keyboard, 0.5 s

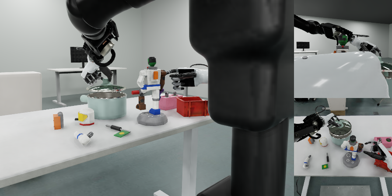R 81 74 910, -84 -34 -42, -45 0 90, 45, tips -68 127 182, -65 184 195, -65 125 142, -84 131 131, -103 137 119. L -172 99 985, 51 50 70, -81 0 59, 31, tips 38 112 195, 41 176 210, 45 124 155, 66 127 146, 87 134 139. Camera 254, 0 18 98, 100 0 0

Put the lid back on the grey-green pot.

R> z5 L> f9 s1 x31
